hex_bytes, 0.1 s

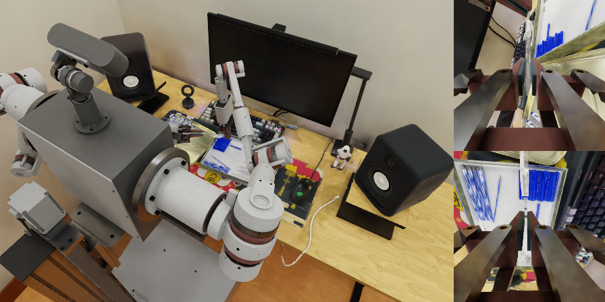R 5 982 869, 10 99 -5, 36 1 93, 4. L -116 1001 902, 86 35 37, -11 83 -54, 8. Camera 1081, 0 78 63, 100 0 0

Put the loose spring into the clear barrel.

800800800800800800FBA800800800800800800FFF
